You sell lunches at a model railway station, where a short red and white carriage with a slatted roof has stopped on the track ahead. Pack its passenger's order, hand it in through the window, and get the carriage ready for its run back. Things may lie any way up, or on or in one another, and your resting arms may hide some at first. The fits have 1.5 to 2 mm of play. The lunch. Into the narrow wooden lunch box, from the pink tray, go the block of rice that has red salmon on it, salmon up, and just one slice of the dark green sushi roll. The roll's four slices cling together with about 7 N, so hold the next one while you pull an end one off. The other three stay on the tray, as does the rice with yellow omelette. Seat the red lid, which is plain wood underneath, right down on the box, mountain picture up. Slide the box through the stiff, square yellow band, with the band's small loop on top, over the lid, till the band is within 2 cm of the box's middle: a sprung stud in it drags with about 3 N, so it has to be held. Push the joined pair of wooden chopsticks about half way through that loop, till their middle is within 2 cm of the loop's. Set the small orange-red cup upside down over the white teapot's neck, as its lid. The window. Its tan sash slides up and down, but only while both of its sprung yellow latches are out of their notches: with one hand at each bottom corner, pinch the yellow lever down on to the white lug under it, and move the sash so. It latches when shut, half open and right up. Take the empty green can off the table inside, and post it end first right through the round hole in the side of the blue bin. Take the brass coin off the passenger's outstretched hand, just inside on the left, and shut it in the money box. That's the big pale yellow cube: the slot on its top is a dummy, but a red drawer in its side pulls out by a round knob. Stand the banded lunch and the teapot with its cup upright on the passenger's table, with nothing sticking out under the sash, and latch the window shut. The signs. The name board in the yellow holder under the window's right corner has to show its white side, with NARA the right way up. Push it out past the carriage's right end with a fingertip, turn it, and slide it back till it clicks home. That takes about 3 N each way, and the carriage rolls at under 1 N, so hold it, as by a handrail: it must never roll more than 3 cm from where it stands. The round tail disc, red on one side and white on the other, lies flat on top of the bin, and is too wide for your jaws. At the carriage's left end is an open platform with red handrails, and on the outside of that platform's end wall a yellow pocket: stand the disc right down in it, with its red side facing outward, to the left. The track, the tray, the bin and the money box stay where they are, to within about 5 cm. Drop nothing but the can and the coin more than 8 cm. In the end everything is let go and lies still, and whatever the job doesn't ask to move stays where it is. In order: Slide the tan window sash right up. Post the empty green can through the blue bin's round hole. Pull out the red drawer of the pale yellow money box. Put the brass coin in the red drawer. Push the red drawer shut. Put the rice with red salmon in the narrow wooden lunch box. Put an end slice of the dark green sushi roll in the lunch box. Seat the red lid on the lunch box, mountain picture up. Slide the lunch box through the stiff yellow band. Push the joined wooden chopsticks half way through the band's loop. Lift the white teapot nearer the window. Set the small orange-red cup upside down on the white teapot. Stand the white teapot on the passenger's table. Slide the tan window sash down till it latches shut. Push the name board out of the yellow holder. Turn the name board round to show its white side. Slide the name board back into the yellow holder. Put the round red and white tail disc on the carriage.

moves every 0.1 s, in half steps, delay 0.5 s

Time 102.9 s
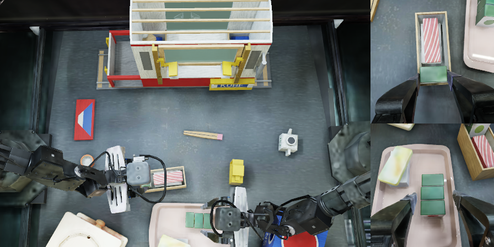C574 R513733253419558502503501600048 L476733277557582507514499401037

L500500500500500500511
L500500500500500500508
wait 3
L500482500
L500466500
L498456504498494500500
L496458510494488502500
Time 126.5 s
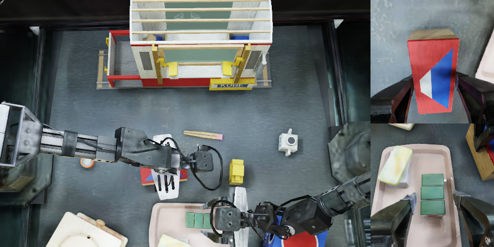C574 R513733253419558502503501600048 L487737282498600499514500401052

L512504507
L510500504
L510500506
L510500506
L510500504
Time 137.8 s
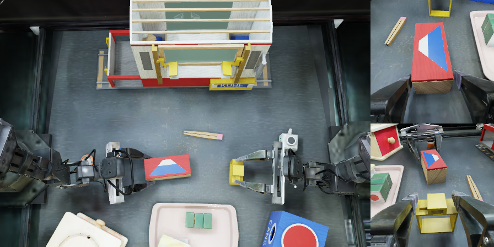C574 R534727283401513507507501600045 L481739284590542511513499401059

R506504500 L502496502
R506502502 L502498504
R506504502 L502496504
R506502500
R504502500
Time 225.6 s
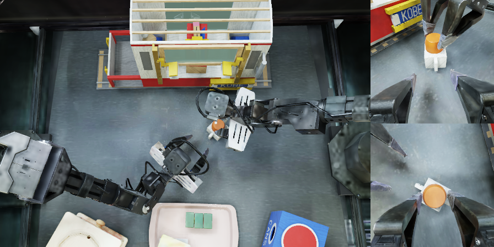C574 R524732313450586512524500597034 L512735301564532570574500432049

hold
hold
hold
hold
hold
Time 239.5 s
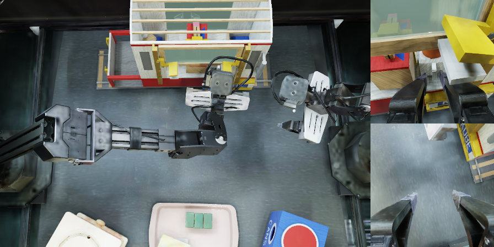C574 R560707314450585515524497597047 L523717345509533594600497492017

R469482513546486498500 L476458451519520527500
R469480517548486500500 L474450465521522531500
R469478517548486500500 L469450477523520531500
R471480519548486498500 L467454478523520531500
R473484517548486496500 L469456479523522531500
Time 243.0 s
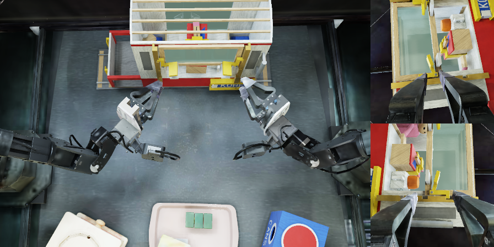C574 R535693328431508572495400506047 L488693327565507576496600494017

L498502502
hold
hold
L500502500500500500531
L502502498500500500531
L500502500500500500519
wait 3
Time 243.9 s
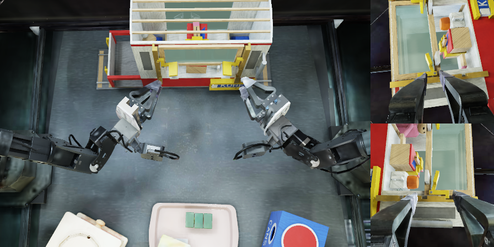C574 R535692328431508572495400506047 L487693327564508576495600494023

hold
R496504500 L502510504
R494508502 L504516508
R480508507502500502500 L513512519498500498500
R469504517502500504500 L523502527498498496500
R463500524 L531498533
R463496528 L533494534
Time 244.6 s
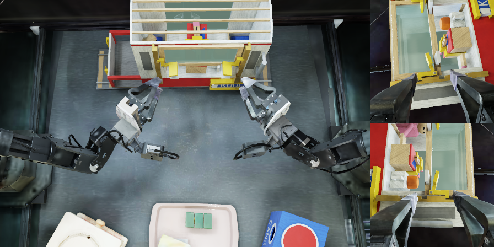C574 R535692328431508572495400506047 L487693327564508576496600494048

R467496525 L529494527
R469498521 L525494523
R473496515 L523492519
R477498513 L519492517
R479498513 L519492515
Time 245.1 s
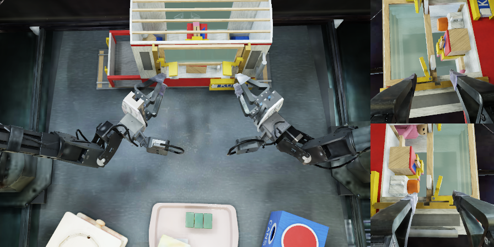C574 R531694332431506572497400506047 L490696332564508576496600493048

R477496511 L517492515
R482496507 L514492511
R488496503 L508490506
R490496500 L508490504
R496502500 L502488504
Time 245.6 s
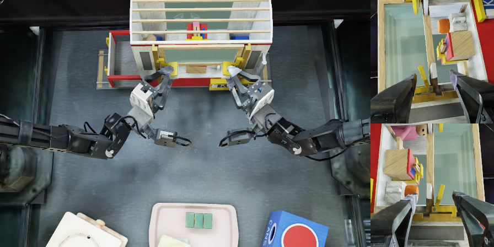C574 R527694336431506572497400506047 L494696336564508576496600493048

R500504500500500498500 L498486504502500496500
R498504500 L498486504
L498488502
L498490504
R498504500 L498490502
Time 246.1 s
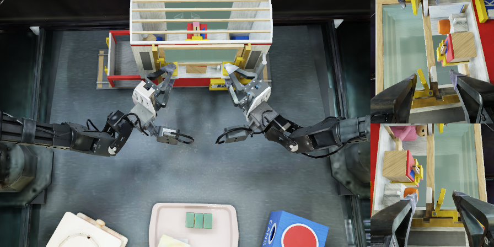C574 R525694337431506572497400506047 L495697337564508576496600493048

L500490502
L498490502
L498490504
L498492504
hold
hold
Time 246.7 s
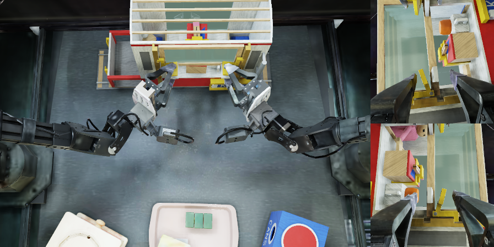C574 R525695337431507572497400506047 L495696337565507576496600494048

hold
hold
hold
R500498498500500500460 L500500500500500500460
R498498498500498500460 L500500500500500500460
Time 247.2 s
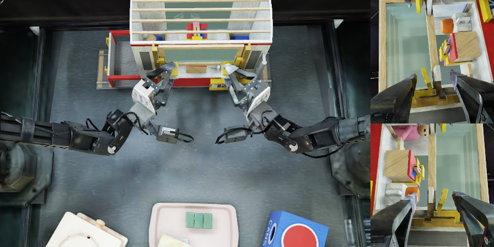C574 R525695337431507572496400506047 L495695338564507576497600494048

R500500500500500500467 L500500500500500500466
R502502500500500500485 L500500500500500500485
R502504500500500500485 L500502500500500502485
R502500500500500502485 L500500500500500500485
hold
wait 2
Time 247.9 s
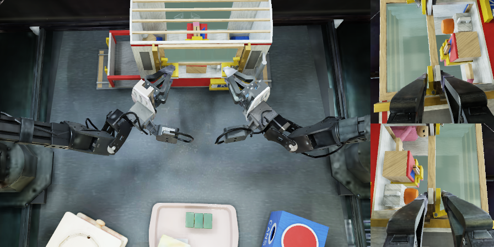C574 R525694337431506572496400505016 L495695338565507576497600494016

hold
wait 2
R504528500500500498490 L498526500500500502490
R508552500 L494552500
R508566500 L494568500
R506566500 L496568500
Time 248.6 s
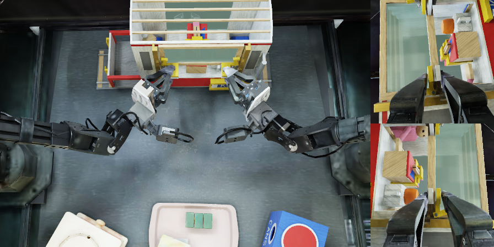C574 R525694337431506572497400505016 L495695338565507576497600494016

R506564500 L496564500
R506556500 L494558500
R506546502500502494490 L496546500
R504538502 L498538498
R502532502 L498532500
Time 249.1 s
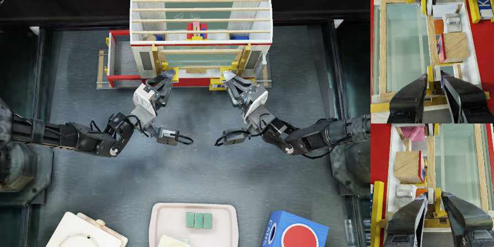C574 R525702337431505572498400505016 L495702338565507576497600493016

R502528502500502498490 L500528500
R500522502 L500522500
R500520502 L502518500
R498518502 L502518498
R498518502 L502516500502500498490
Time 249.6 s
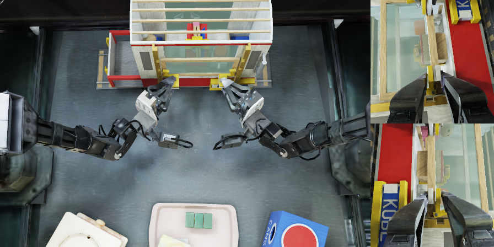C574 R525711337431506572497400505016 L495712338565507576497600493016

R498510502 L502510500
R498506500 L502504500
R500504502 L502502500
hold
hold
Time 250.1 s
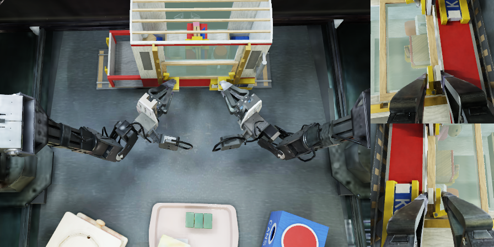C574 R525716337431506572497400505016 L495717338565508576496600493016

hold
hold
hold
hold
hold
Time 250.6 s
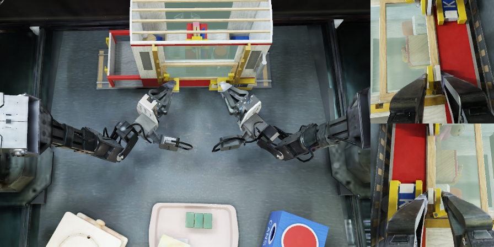C574 R525717337431506572497400505016 L495718338565507576497600494016

hold
hold
hold
R500500500500498498523
R500498502500498500523
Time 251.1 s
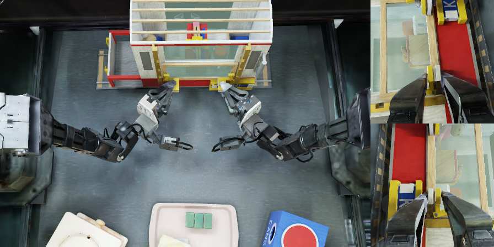C574 R525717337431506573497400505016 L495718338565506576497600494016

R500500502500500500517
R500496500
R500496498
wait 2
R519494475
R536492452498500504500
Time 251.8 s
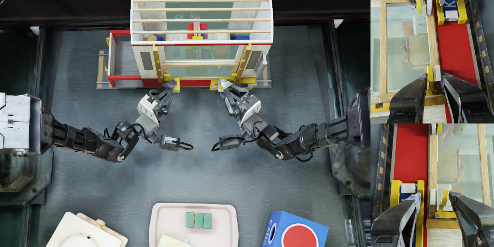C574 R525718338432507573496400505037 L495718338565506576497600494016

R541492442496500506500
R527486439489502514500
R517484441483508521500
R505484444479510527500
R490484448474512533500
R484484459472514535500
R482486463472514535500
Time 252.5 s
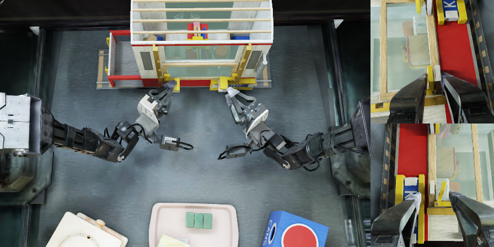C574 R529717332432506573498400506037 L495718338565506576497600494016

R481490471474512535500
R479494475474512535500
R479502483474512533500
R478504489474512533500
R478504491474512533500
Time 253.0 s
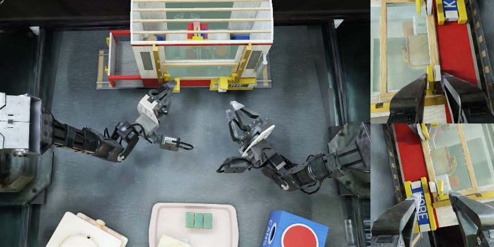C574 R530716321439506579521405523037 L495718338565506576497600494016

R480506493472512533500
R478508495472512533500
R476506493472512533500
R478506497474512533500
R478506499474512533500
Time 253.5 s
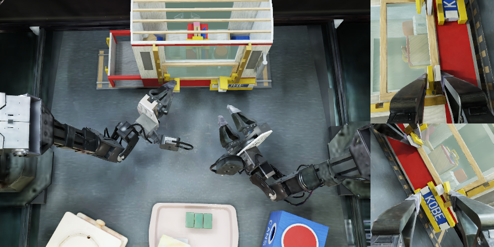C574 R526716319447507584547420537037 L495718338565506576497600494016

R478508505474514533500
R477512511472514533500
R477514519472514533500
R479516527472514533500
R478516533475512531500
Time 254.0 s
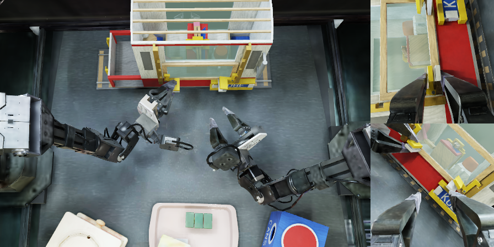C574 R522718318453512587569444545037 L495718338565506576497600494016

R479516531477510529500
R483514525483508521500
R483508519487504515500
R485506515491502512500
R483504513491502512500
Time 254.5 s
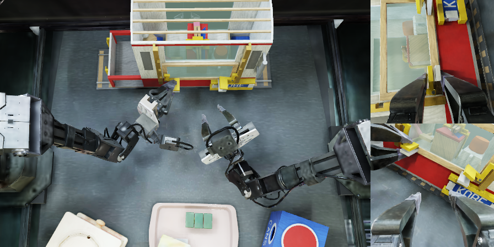C574 R519721321459519589585473545037 L495718338565506576497600494016

R485502513493502512500
R487504513494502510500
R487502513494502510500
R487502513494502510500
R490498510496500506500
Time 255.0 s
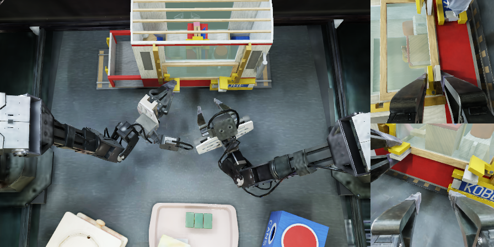C574 R516725327462524589591491541037 L495718338565506576497600494016

R490494504
R492494500
R492494498
R492492498
R492492498
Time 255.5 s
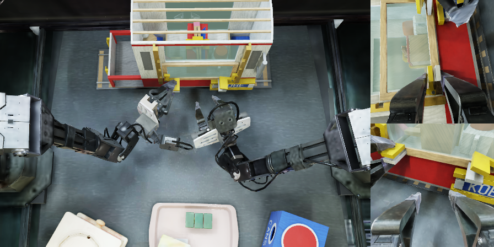C574 R515727330463526589592499538037 L495718338565506576497600494016

R496494500
R498496500
hold
hold
R487506523502502500500
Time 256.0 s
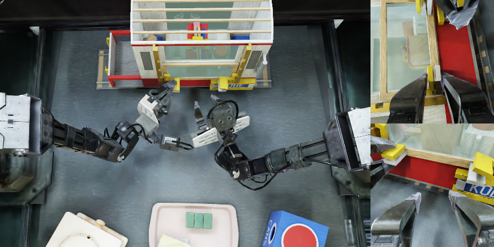C574 R515727330463527589592500539037 L495718338565506576497600494016

R474516545504504498500
R478522551502504498500
R488520542
R505512522
R518508511
R528504505
R536502502
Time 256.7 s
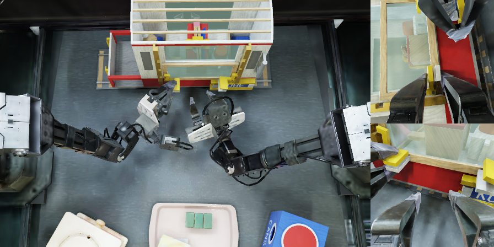C574 R511727334463525589592500538037 L495718338565506576497600494016

R544502504
R546504504
R548502508
R542502504
R532500503
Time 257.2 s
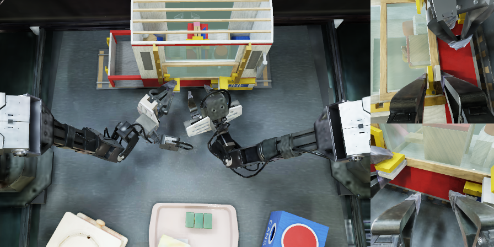C574 R511728337461525589592500540037 L495718338565506576497600494016

R530500505
R530502505
R530502503
R526502503
R520506507
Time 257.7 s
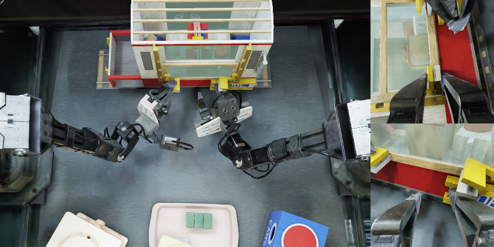C574 R517728337462525589592500539037 L495718338565506576497600494016

R512508511
R510508510
R512510507
R510510504
R512510505
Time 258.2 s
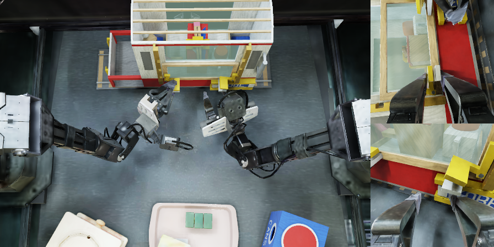C574 R521728337463525589592500538037 L495718338565506576497600494016

R512508507
R512510507
R512510507
R508508506
R508508504
R508506506
R506504506
R506504506
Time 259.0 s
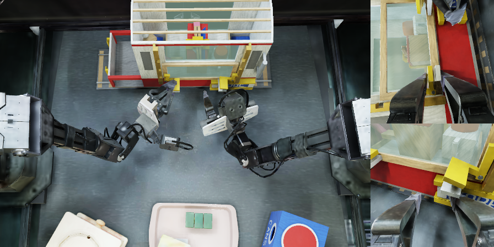C574 R521728338462525589592501539037 L495718338565506576497600494016

R504500504
R502502504
R502500504
hold
hold
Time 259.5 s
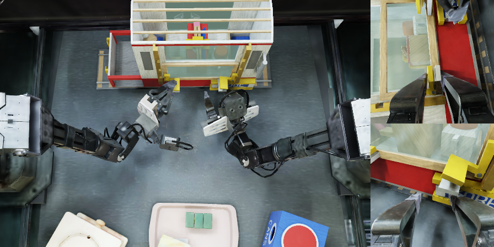C574 R521729338462525589592500539037 L495718338565506576497600494016

R502500504
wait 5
R511488476498498500500
R520478449496494498500
R519472437496492498500
R506458420490476496500
R500450412484462491500
R504446414480454489500
R506448418480450489500
R508454422482448491500
R507458424482446491500
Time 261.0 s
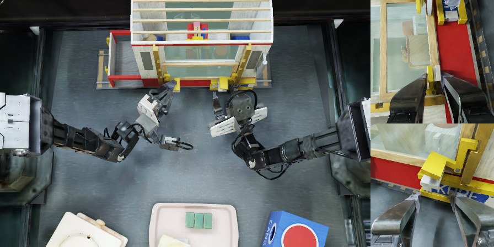C574 R527727336466529590593498536037 L495718338565506576497600494016

R509460430486444491500
R513462437488444493500
R516466447492446494500
R518472453496446492500
R522482463500446492500
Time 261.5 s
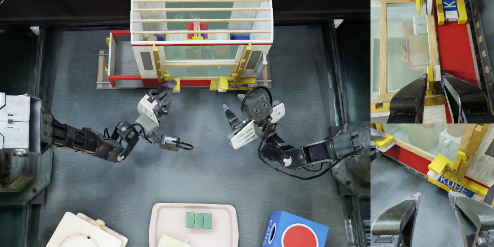C574 R532718325447544573580496560037 L495718338565506576497600494016

R525490469502446492500
R529494475506446492500
R531496479510446494500
R531496481514448497500
R533498483516448499500
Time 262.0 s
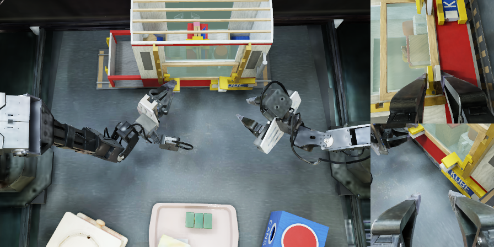C574 R538711318429552547554496584037 L495718338565506576497600494016

R529500483514452503500
R529502487510460506500
R524508495506466506500
R522514503502470506500
R521524515494476508500
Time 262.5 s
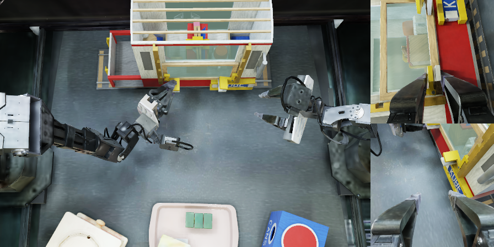C574 R547709320420554527523485596037 L495718338565506576497600494016

R519530521488480509500
R517536527479484513500
R513536531475488517500
R499518516481488515500
R493510520485490517500
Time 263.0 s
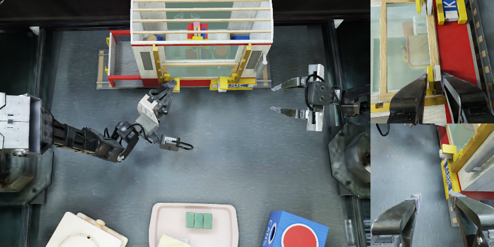C574 R556711325414549515503475597037 L495718338565506576497600494016

R491514518487488517500
R495514524487492517500
R491504514491492514500
R488502507493492512500
R486502503495490512500
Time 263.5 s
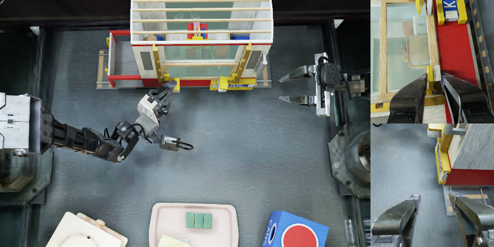C574 R563719334411544506501488599037 L495718338565506576497600494016

R488502505495490512500
R488502505495492512500
R486500501495490512500
R486502501496490510500
R488502501496492510500
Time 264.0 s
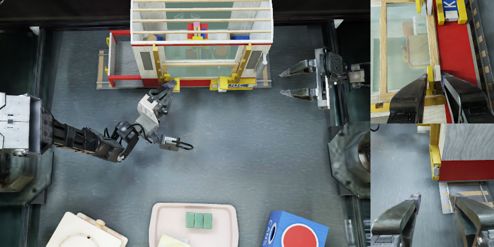C574 R565723340407537503502496600037 L495718338565506576497600494016

R486500497498490510500
R484496493500490508500
R482492489502490506500
R483492487502490504500
R482492489502490504500
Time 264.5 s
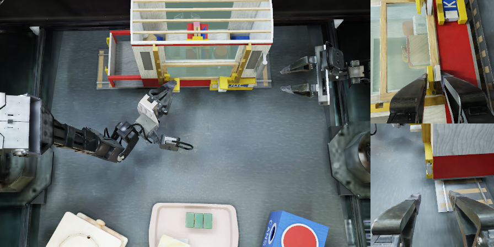C574 R566725343406533503503500600037 L495718338565506576497600494016

R483492487502490504500
R484494489502490504500
R488496489502494502500
R494498494
R496498498
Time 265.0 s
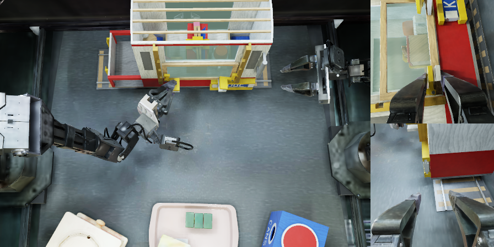C574 R566726344405531502503502600037 L495718338565506576497600494016

hold
hold
hold
R491484478508498490500
R482468459517496483500
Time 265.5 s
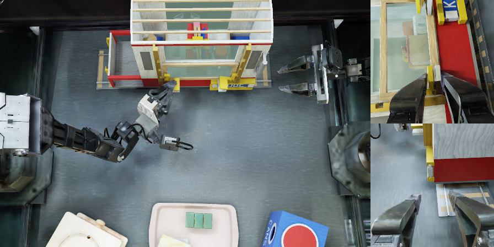C574 R564725343404529499499501600037 L495718338565506576497600494016

R475460439521494479500
R473460435523496477500
R471462435523498479500
R467462434521500481500
R463466438515502487500
R460468444513504489500
R460480456502512490500
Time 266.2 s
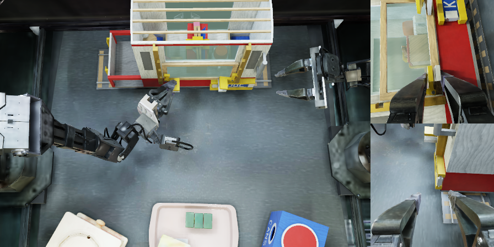C574 R561719337408538500496490599037 L495718338565506576497600494016

R456484466498518492500
R449488482492526492500
R442490489488532493500
R438492495488538495500
R438496497488542497500
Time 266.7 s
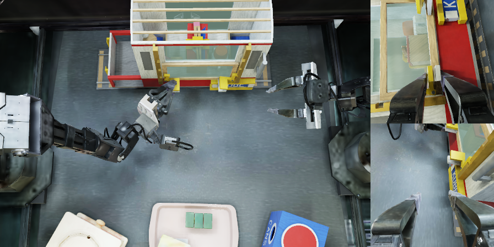C574 R552710322413549505494478597037 L495718338565506576497600494016

R438496497490544502500
R440496497492546506500
R440494503500544510500
R442496507504544510500
R445504516505546512500
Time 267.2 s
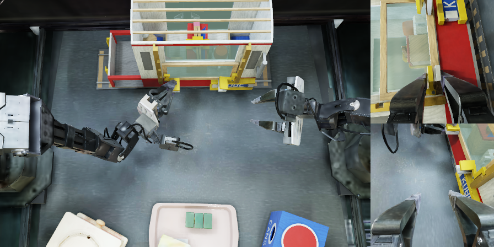C574 R542709316419555519513486598037 L495718338565506576497600494016

R449510522507546512500
R453516530509544512500
R454518536511544513500
R458522538515544515500
R460524540517544517500
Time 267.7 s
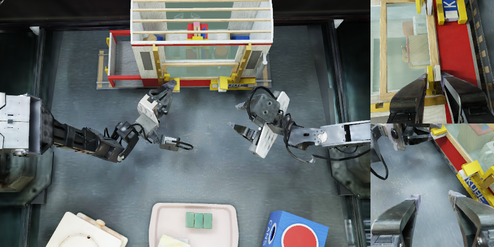C574 R530711314427555542547495588037 L495718338565506576497600494016

R460526544519540519500
R462526546521540521500
R464526548519534519500
R468522549517528517500
R472514543515522515500
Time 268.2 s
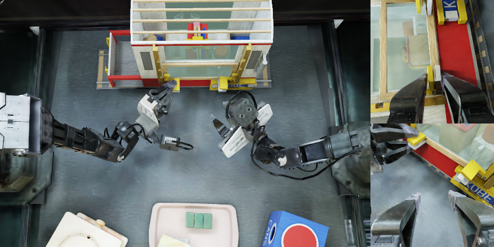C574 R522718320443546567574495567037 L495718338565506576497600494016

R478504545512516511500
R482498541508510508500
R484496539506506506500
R488494536506506506500
R487492529506504506500
